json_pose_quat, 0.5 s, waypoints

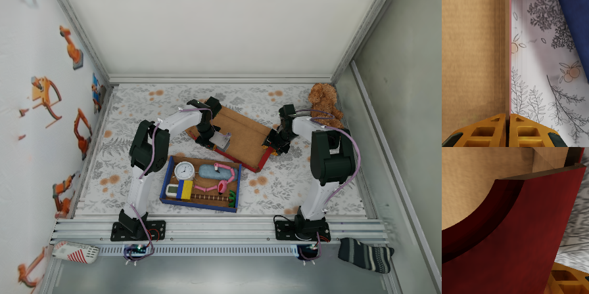R 341 -212 29, 7 34 -94, -45 -82 -34, 31. L 347 29 38, -11 -26 -96, -85 52 -5, 2. Camera -179 -1 946, 50 0 -87, 0 -100 0
{"right": {"position": [0.341, -0.212, 0.029], "rotation": [0.179, -0.955, 0.237, 0.006], "gripper": 0.031}, "left": {"position": [0.347, 0.029, 0.038], "rotation": [0.111, 0.481, -0.865, 0.089], "gripper": 0.002}}

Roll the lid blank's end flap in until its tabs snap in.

{"right": {"position": [0.365, -0.215, 0.040], "rotation": [0.196, -0.950, 0.239, -0.052], "gripper": 0.030}, "left": {"position": [0.360, 0.030, 0.038], "rotation": [0.090, 0.508, -0.851, 0.098], "gripper": 0.000}}
